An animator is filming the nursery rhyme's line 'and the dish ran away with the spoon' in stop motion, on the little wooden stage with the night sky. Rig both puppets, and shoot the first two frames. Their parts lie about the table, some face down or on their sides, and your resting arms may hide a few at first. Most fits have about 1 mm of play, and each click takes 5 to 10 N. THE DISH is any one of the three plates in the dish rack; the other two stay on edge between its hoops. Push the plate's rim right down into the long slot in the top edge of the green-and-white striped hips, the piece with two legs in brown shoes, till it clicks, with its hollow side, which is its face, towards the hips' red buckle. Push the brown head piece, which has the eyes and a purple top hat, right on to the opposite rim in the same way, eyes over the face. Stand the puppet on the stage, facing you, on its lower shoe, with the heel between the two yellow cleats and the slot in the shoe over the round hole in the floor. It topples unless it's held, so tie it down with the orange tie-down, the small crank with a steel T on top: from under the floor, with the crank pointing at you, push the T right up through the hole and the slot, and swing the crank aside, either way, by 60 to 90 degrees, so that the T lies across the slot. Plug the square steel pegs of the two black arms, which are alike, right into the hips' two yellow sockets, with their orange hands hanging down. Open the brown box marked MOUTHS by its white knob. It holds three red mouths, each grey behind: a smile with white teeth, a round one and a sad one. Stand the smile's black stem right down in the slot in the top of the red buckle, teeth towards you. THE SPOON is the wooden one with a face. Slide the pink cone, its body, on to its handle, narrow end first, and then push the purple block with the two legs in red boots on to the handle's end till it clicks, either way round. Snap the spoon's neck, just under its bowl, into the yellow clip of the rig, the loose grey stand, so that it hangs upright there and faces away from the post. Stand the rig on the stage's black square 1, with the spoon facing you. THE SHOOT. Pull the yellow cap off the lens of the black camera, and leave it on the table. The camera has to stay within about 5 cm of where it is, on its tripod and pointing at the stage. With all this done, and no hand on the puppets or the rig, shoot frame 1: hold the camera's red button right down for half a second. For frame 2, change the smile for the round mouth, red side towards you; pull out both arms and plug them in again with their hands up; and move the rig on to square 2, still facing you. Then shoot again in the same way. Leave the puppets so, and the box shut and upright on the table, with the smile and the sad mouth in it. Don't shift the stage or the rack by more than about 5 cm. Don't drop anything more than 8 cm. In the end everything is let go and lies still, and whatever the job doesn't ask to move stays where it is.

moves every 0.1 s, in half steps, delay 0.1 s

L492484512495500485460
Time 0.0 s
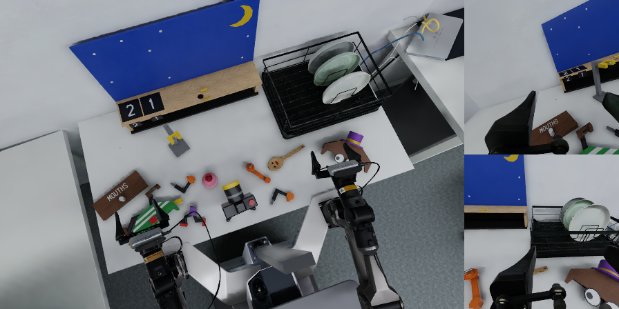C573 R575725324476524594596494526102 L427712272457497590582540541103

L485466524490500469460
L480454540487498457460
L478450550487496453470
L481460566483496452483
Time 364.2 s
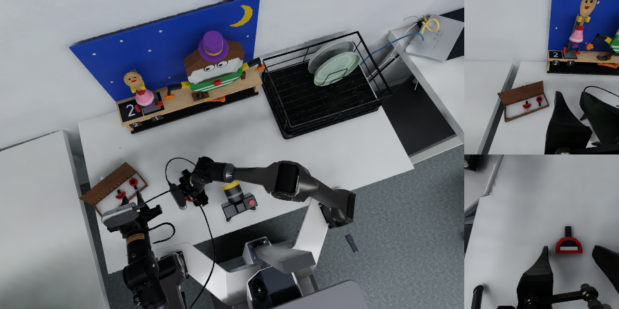C573 R458766288472594481443500582068 L426704279466545582593502538032

R496508499
R498504499
hold
hold
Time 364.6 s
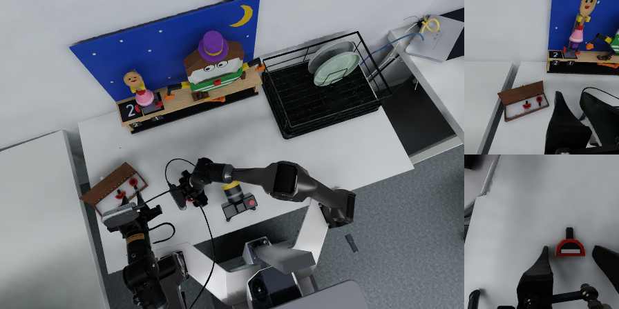C573 R458767288472594481443500582068 L426704279466545582593502538032

hold
R500500500503502499460
R500500500503502499460
R500500500500502500460
R501500503500500500460
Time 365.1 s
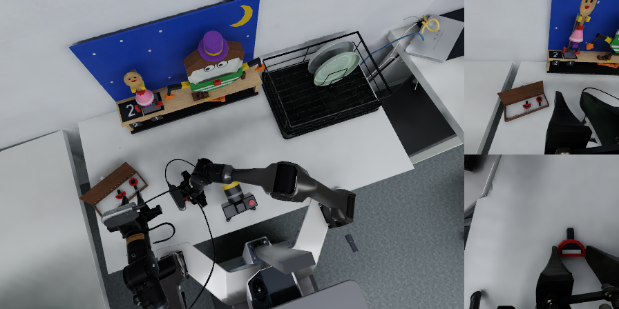C573 R457767287472594481443500582043 L426704279466545582593502538032

R501500503502500501460
R503502503503500499460
hold
hold
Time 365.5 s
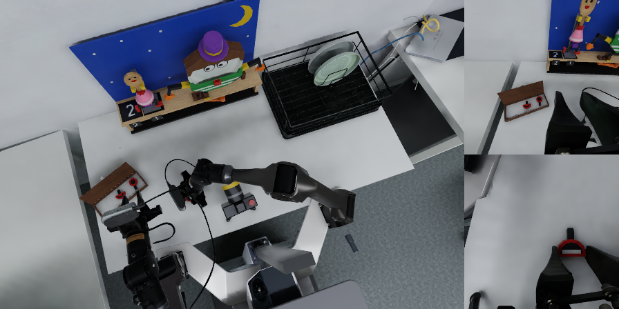C573 R457767288472594481443499582043 L426704279466545582593502538032

hold
hold
R502474501
R501446503501498503490
R499406508509494510490
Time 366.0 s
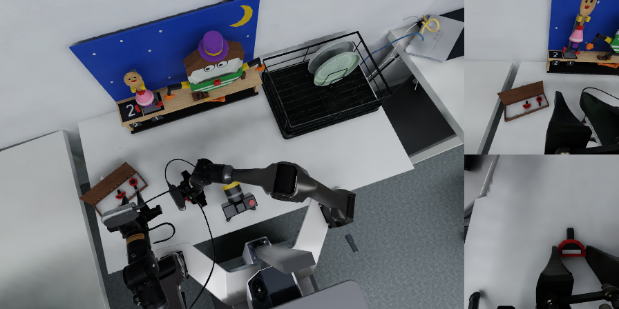C573 R457766288472594482443499582043 L426704279466545582593502538032

R495372515517490519490
R496358528526484524490
R503358535533480526490
R515374541539478522490
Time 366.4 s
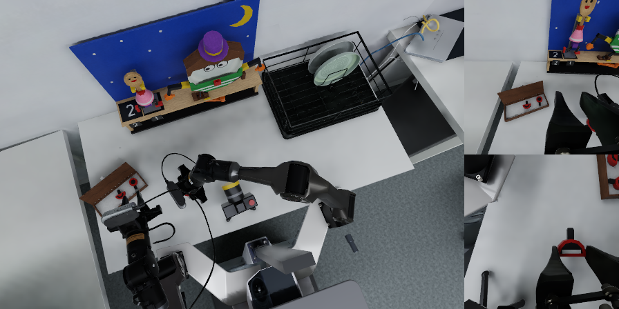C573 R457746292463592491439483577043 L426704279466545582593502538032

R523388548543478517490
R534412554544478509490
R538428560545480503490
R543442566547480498490
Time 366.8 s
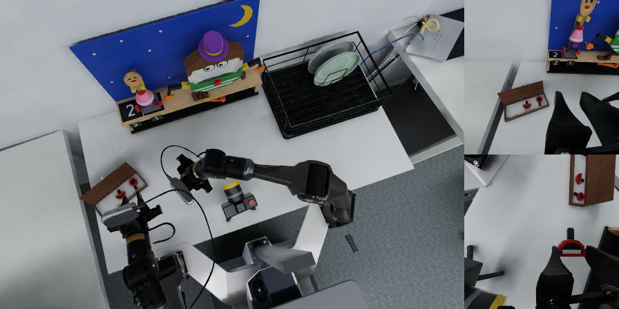C573 R459731299455589505433463565043 L426704279466545582593502538032

R546452569547482493490
R535470552532488494490
R537476557532490492490
R543476566536490489490
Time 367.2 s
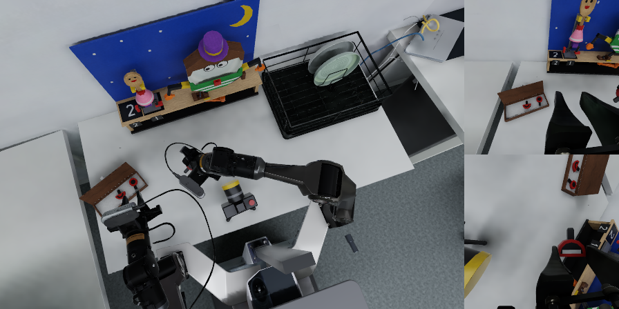C573 R465723309455587522426451546043 L426704279466545582593502538032

R547474578543488485490
R549472585546486484490
R550476587547488480490
R551478586545488480490
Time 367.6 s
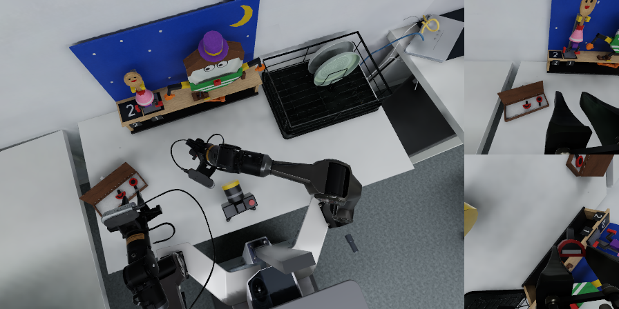C573 R472719321460583538419448528043 L426704279466545582593502538032

R548478587546488478490
R546478586546488478490
R542476585544488477490
R539474583544488477490
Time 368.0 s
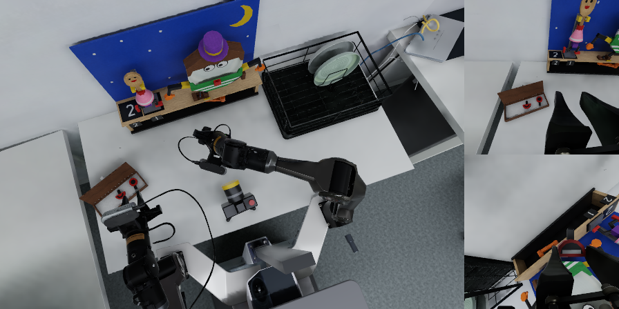C573 R479717334467576555412454510043 L426704279466545582593502538032

R536472585545488475490
R534472584545488475490
R530470583545488475490
R528470582543488475490
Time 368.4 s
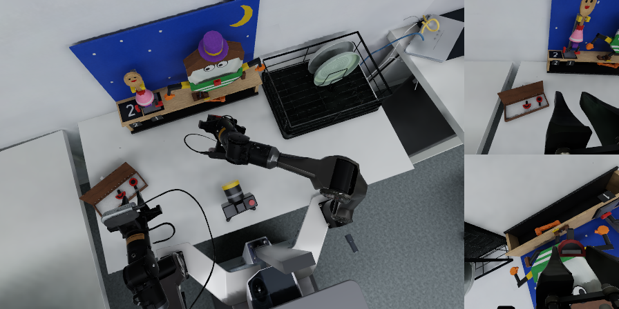C573 R483714346471567568407464496043 L426704279466545582593502538032

R523466580543486475490
R518466581543484475490
R510466580543484475490
R505468576542484477490
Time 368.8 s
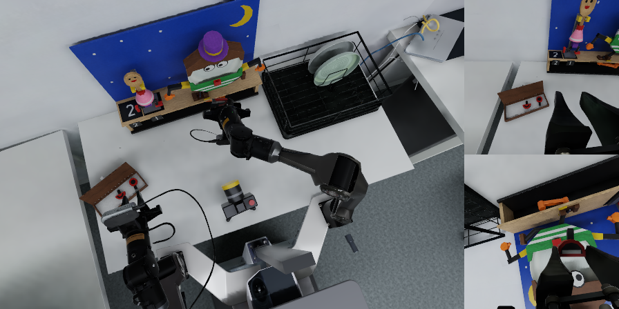C573 R486708358472553580404479481043 L426704279466545582593502538032

R500480553529488483490
R497482545524488487490
R492484540520488490490
R492486540519490490490
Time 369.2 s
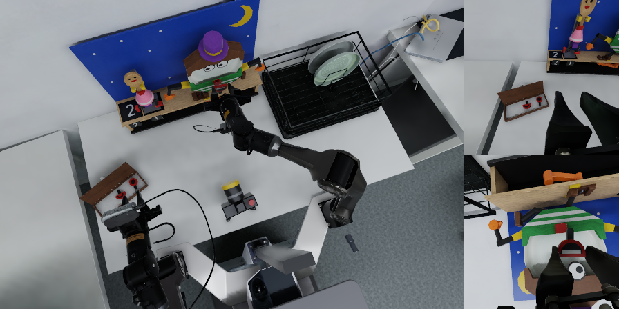C573 R486704368469541586405491470043 L426704279466545582593502538032

R494486536516492491490
R495490528511494493490
R496488524507496498490
R494488523506498500490
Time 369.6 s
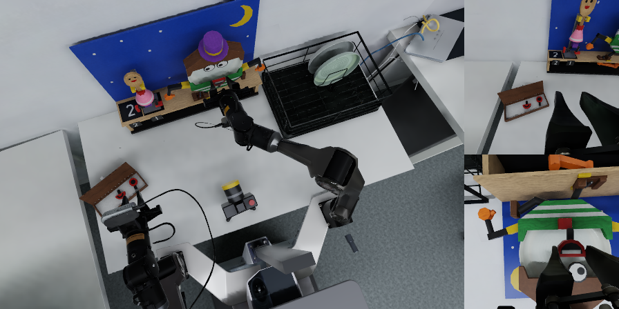C573 R485703372466537587406496465043 L426704279466545582593502538032

R496490524
R495492526
R495492526505500498490
R497492522
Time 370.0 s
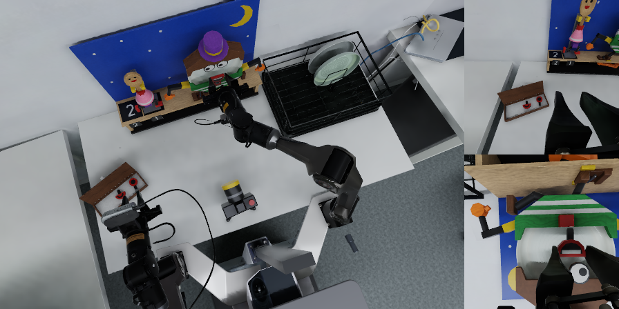C573 R483702374465535587407496464043 L426704279466545582593502538032

R498494516
R500494511
R503494510
R504496508
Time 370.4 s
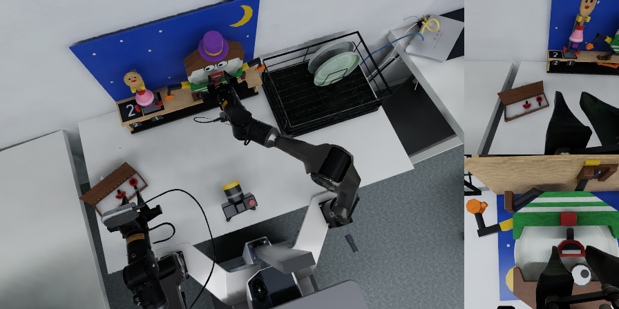C573 R483702375465535587407498464043 L426704279466545582593502538032

R504496508
R502496507
R501496504
hold
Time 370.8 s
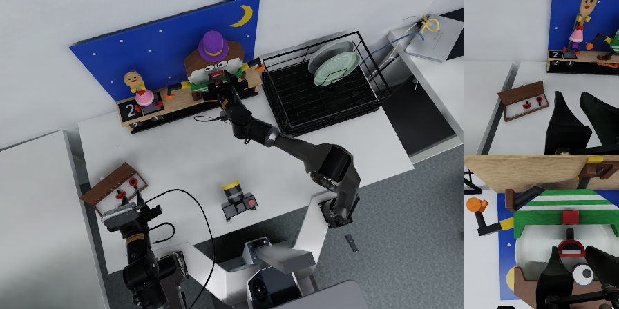C573 R483701376466534588407498464043 L426704279466545582593502538032

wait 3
R501504498
R503506499
R501508498
R501512498
R501516498
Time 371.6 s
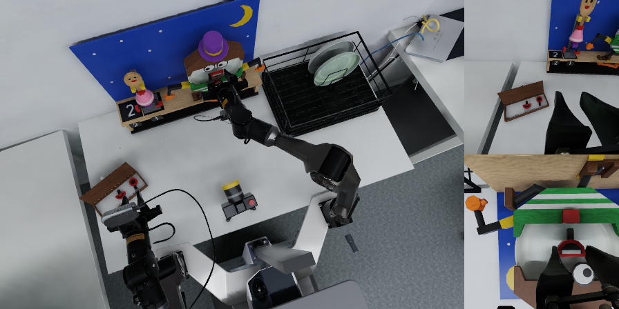C573 R483701376466534588407498464043 L426704279466545582593502538032

R501520498
R501522498
R501522498
R501516498
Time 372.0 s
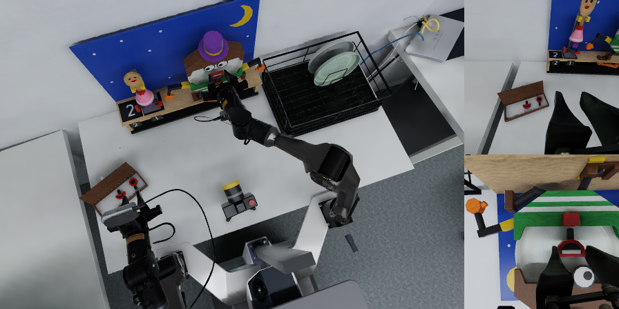C573 R483703377466534588407498464043 L426704279466545582593502538032

R501514498
R501510498
R501510498
R501510498
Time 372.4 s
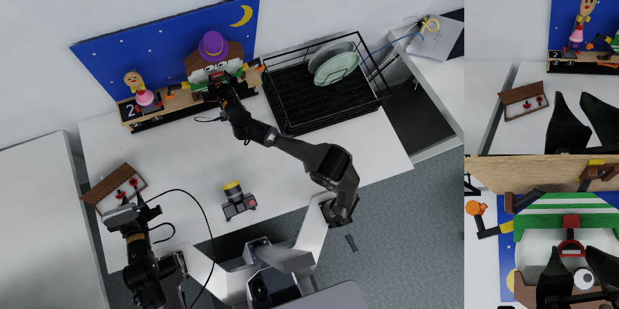C573 R483703377466534588407498464043 L426704279466545582593502538032

R501510498
R501508498
R501506498
hold
hold
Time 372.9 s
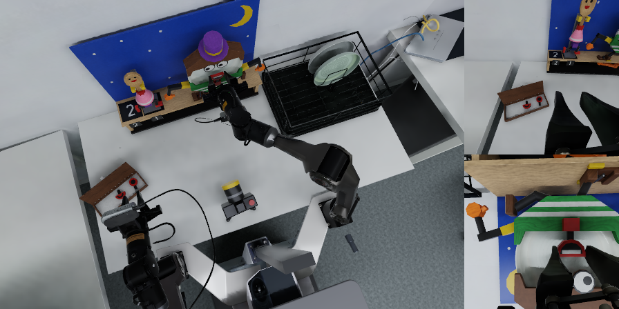C573 R483705376466534588407498464043 L426704279466545582593502538032

hold
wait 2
R500504500
R500510500
R498514499
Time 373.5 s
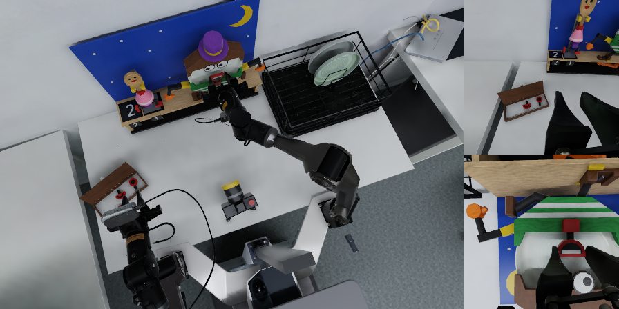C573 R483705376466534587407498464043 L426704279466545582593502538032

R498516499
R498512499
R498506499
hold
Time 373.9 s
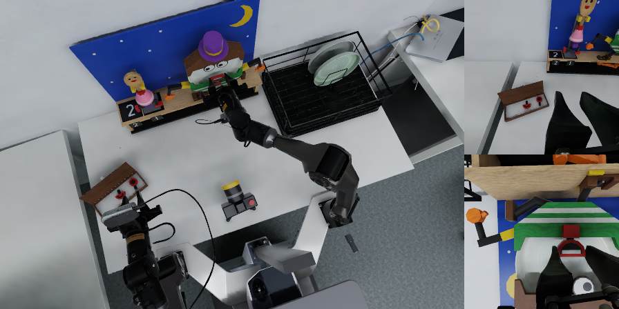C573 R483707376466534588407498464043 L426704279466545582593502538032

hold
hold
hold
R500502500500500500526 L527508507496508486540
R500500500500500500526 L554514515495518471540
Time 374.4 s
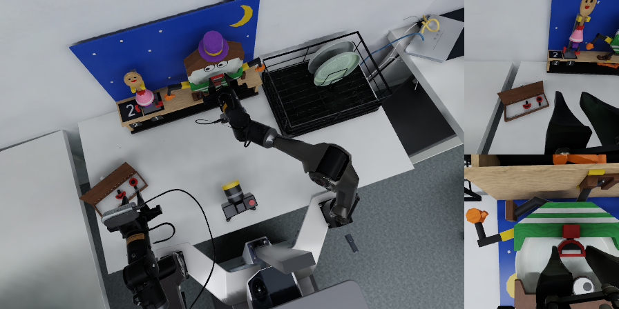C573 R483707376466534588407498464045 L427704279467546582593501537046

R509494475500500500522 L578520519490522461538
R518486453497500501505 L589524518488524456518
R535490436492500506500 L584524515485520459507
R543492426487500512500 L576524507482516462500
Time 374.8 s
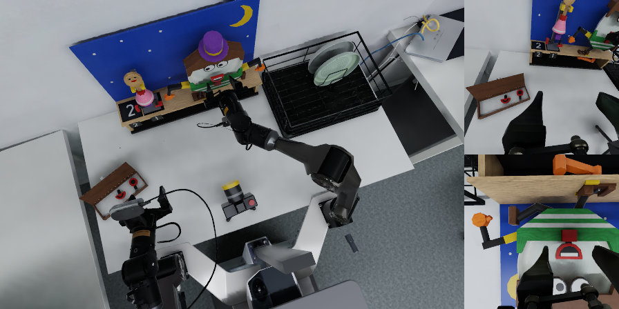C573 R485708372465536587407499463067 L439706282487554583595483526083

R544498435485502514500 L558520503482512473500
R548516443481502517500 L556518503483512475500
R551528446476502519500 L559518502483512477500
R551534444473502522500 L559520500480512478500
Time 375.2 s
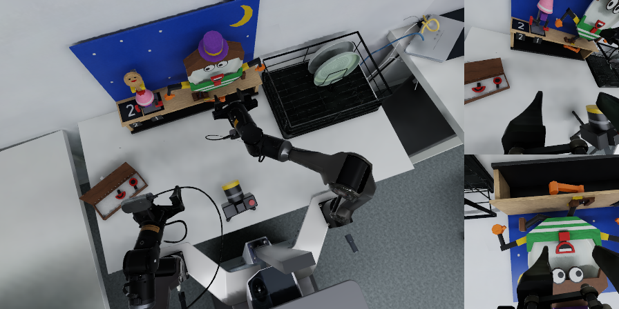C573 R493711361463542583407489464068 L451709283506563578592467519084

R548538447471502522500 L565522497476510477500
R549542450471502524500 L569524497474512478500
R543540456473502522500 L565522497477510481500
R541540461471504522500 L569526497476510483500
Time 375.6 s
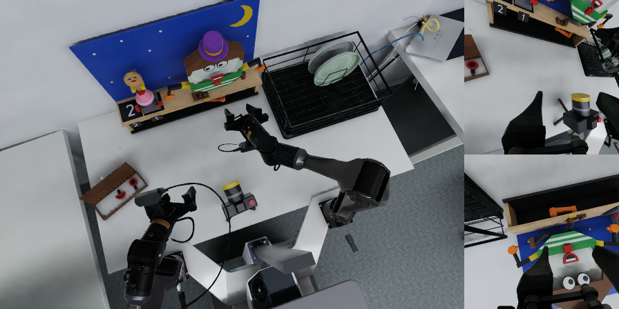C573 R501719351458551575409474467068 L462712283520570568588457518084

R542538466473504522500 L575530499474510484500
R542536470474504520500 L577530499473508486500
R538536469472504520500 L575534503474506489500
R534534470474504519500 L575538509477506492500
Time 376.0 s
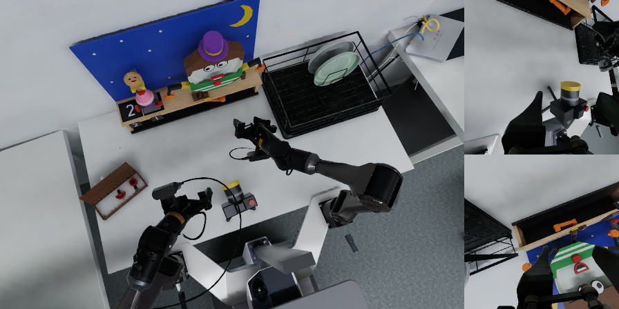C573 R507727346454558568412461474068 L475717282531578555585452520084

R532532469474506520500 L576540514481506493500
R522522478480506516500 L556526515489504496500
R521520478480506514500 L552528522494504498500
R521522476478504515500 L553538531496502499500
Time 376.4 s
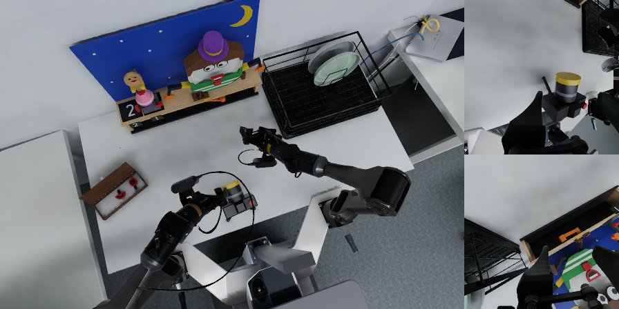C573 R511732341451562561414452481068 L485724284534583545585452524084

R528528469473506518500 L561546538496504499500
R518518479480506514500 L544532530
R521522471475508517500 L525514519
R524528462467508520500 L510500508
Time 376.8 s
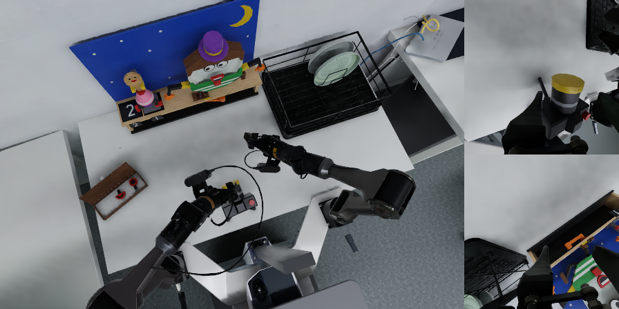C573 R515738336448567554418444490068 L492730288534584542585453525084

R529536449460508524500 L505496504
R526536443457510525500 L506496502
R520530441455512525500 L506498502
R518526443455512525500 L503498503
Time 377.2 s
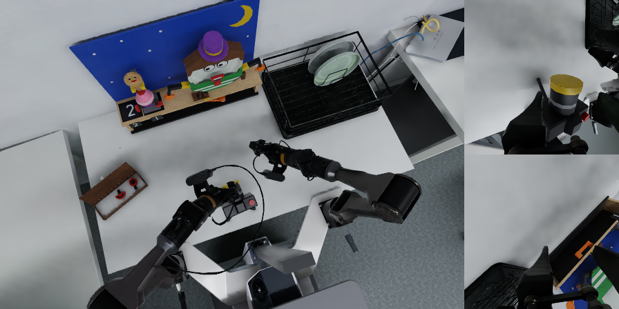C573 R520745327443572541424435507068 L492730288535584542585453524084

R514520441453512524500
R512518441456512523500
R508512439454512522500
R507510439454512522500
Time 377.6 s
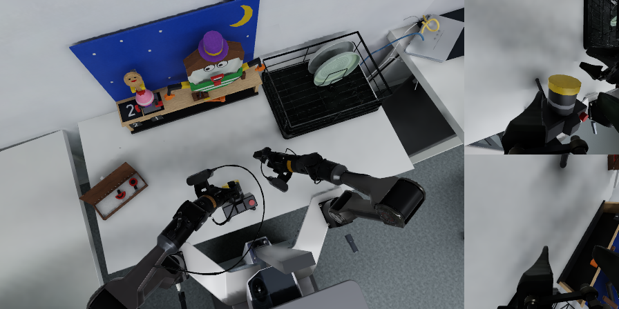C573 R523749317437573526432432528068 L492730289535583543585452523084

R504504440454512522500
R502500439454510522500
R500494441454510522500
R498490440455510520500
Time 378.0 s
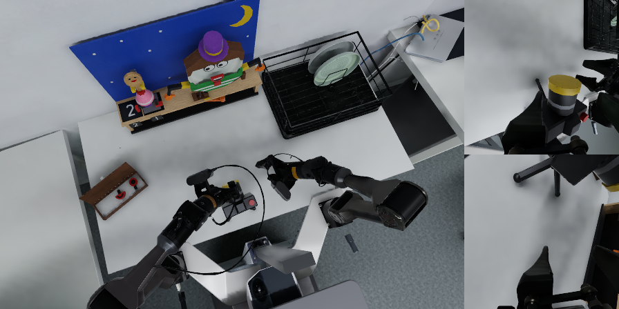C573 R523751308432572513440435547068 L492730289535583543585453523084

R497484442455510520500
R495482443455510520500
R492476444455510520500
R490472444455508520500
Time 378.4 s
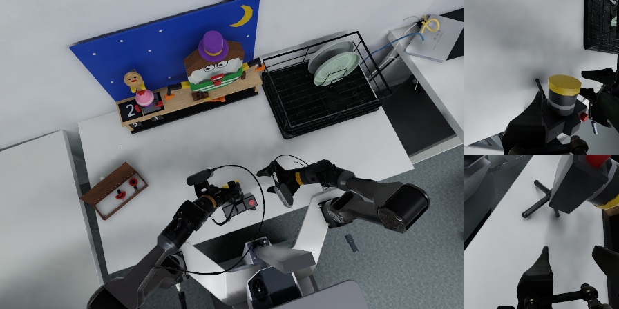C573 R523750298426567499448444565068 L492730289535583543585453523084

R488466449455508520500
R489466458459508520500
R488468466466508518500
R490470475472506513500
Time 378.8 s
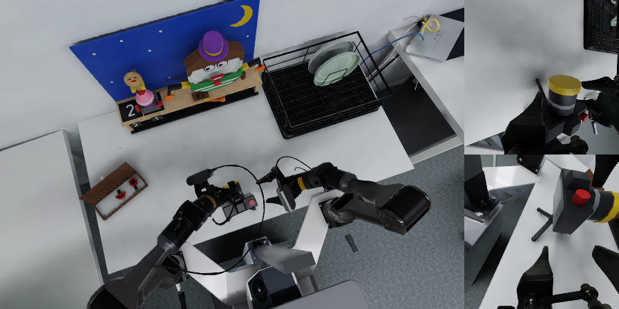C573 R522746289420558485455458579068 L492730289535583543585453523084

R491474482479506512500
R492476487481504510500
R492478487484504509500
R491478488484504509500
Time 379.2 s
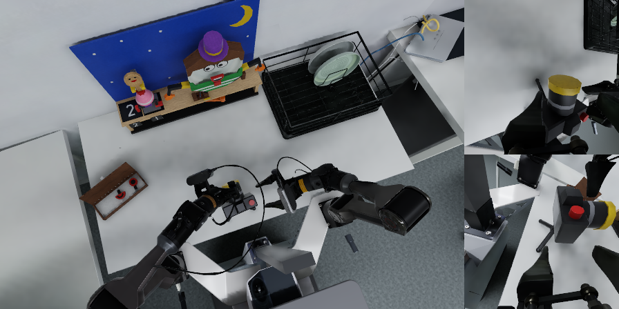C573 R521743286417553481458464583068 L492730289535583543585453523084

R493480489485504507500
R493480489488502509500
R494484492491502507500
R495488496495502507500
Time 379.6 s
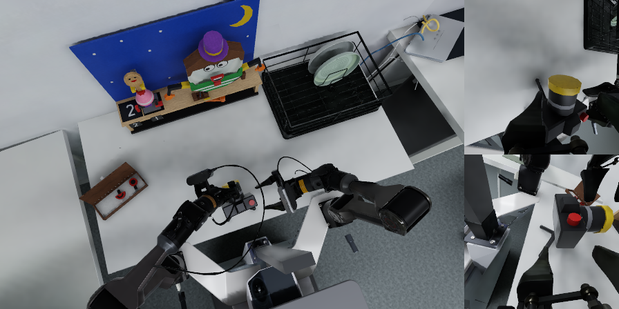C573 R520741284416550479459469586068 L492730289535583543585453523084

R496490499498502506500
R496490501
R496492501
R496492501
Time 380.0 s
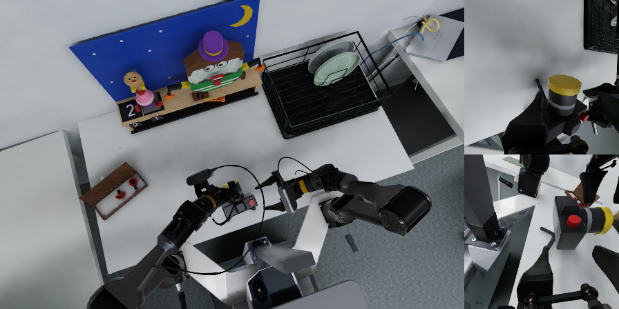C573 R520741284416549478460469586068 L492730289535583543585453523084

R497492501
R500494500
hold
hold
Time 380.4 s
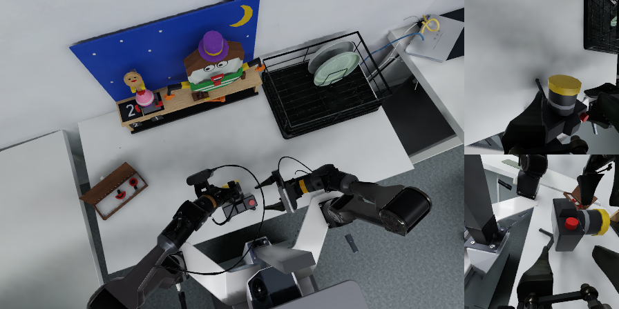C573 R520740284415548478461469587068 L492730289535583543585453523084

hold
hold
R484508497500500500495 L506514508
R470514494500500500495 L511526517
R467516497 L512528519503498499500
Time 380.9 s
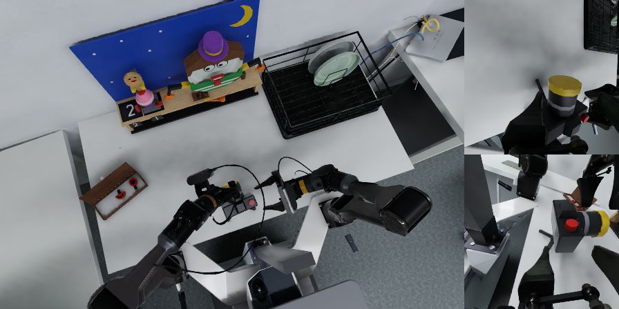C573 R518740282414546477460469586064 L493731290535583543585453523084

R471518503 L510528514
R476514507 L507526511
R478512507 L507524509
R480510508 L506522506
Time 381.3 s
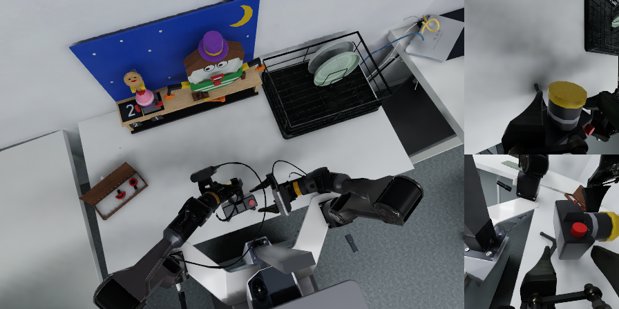C573 R515742282414547478461470587063 L495735293535583544585452523084

R485508507 L505516504
R483508507 L504516501
R482510504 L504518501
R480510503 L506518502
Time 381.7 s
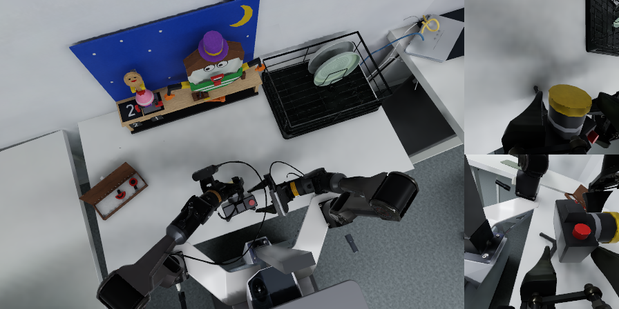C573 R513743281414547478461470587063 L496737294535582545585452523084

R485508507 L504514499
R488506509 L503510499
R491504507 L501506496
R494504506 L499506496
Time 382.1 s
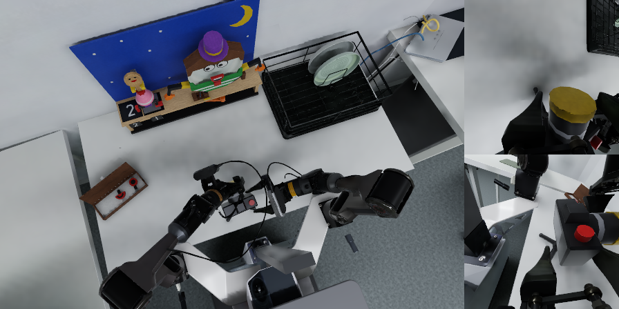C573 R512744281414547478461470587063 L496738295535582545585452523084

R494504506 L500506494
R494504506 L500506494
R496502505 L499504496
R497502503
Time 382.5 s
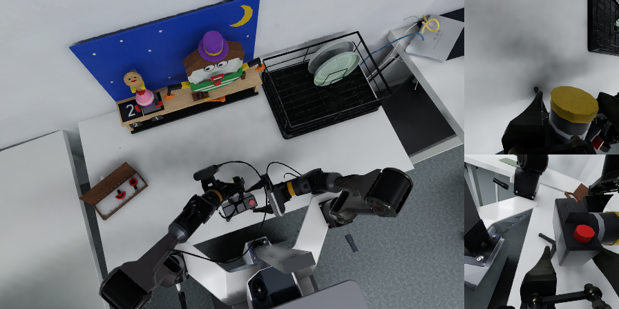C573 R511744282415547479461469587063 L496739295535583544585452523084

hold
hold
hold
hold
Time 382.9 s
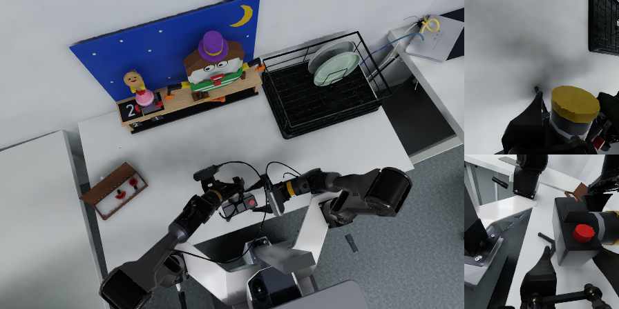C573 R511745282415548479461469587063 L496739294534583544585452523084

R500500500502500501460 L500500500500500500460
R500500500502500501460 L500500500500500500460
R500500500500500500460 L500500500500500500460
R502500501500500500461 L500500500500500500460
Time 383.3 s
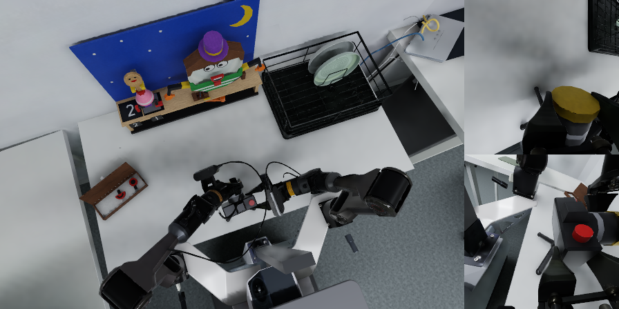C573 R511744282415548479461469587040 L496739295535583544585452523060

R502500501500500500461 L500500500500500500460
R501500498500500500461 L501500498500500500460
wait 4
L498498506
L494496511
L491492520
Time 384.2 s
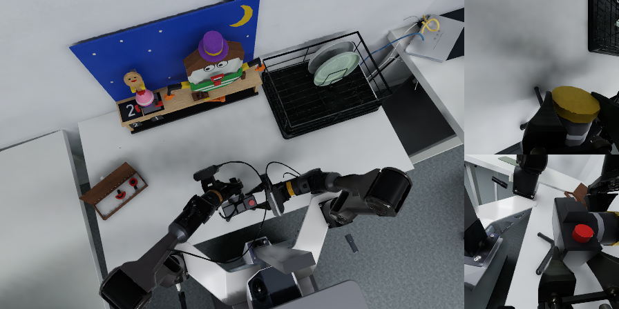C573 R511744282415548479461469587040 L496739295535583544585452523060

L489490526
L489490526
L488488528
L486488529
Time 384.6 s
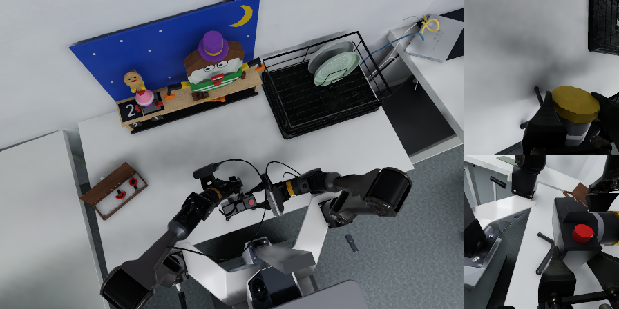C573 R511744283414548480462469587040 L496739296535583543585452523060

L485488531
L489488526
L492488523
L493490521
